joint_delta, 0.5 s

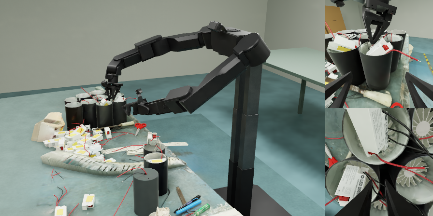R joints -69 47 86 -46 -70 42 53, 547 -397 157, 15 15 -98, 71 -70 1, 22. L joints 49 12 -95 46 57 5 15, 466 -291 134, 47 -87 -14, -88 -47 -2, 99. Camera 965 1698 866, -31 -89 -34, -94 33 0

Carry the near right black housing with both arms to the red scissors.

R509492502515510504483501 L514516504480511491479501
